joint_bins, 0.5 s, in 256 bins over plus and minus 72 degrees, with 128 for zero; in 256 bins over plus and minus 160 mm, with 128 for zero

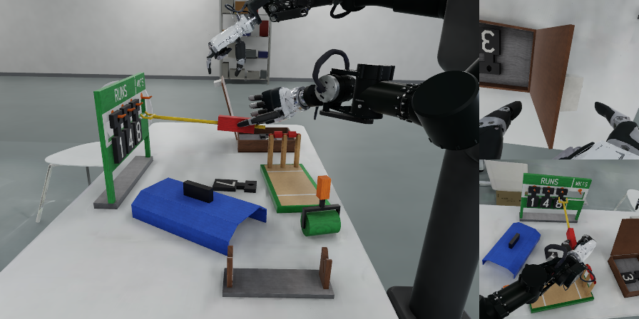R joints 91 -30 -25 31 -72 20 21, 596 -292 235, 7 8 -99, 95 30 9, 73, tips 0 84 196, 0 183 206, -11 117 143, -31 122 144, -48 130 145. L joints -46 -1 -34 -75 -131 -10 -21, 512 -13 145, 86 20 -46, 7 -96 -27, 21, tips 26 106 197, 28 159 206, 31 119 145, 49 121 142, 66 128 140. Camera 427 808 370, 10 -93 -36, -99 -11 1

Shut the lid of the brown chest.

129 114 128 155 128 126 119 215 128 128 128 128 128 128 128 128 128 128 128 128 128 128 128 128 128 128 128 128 128 128 0 128 128 128 128 128 128 128 128 128 128 128 128 128 128 128
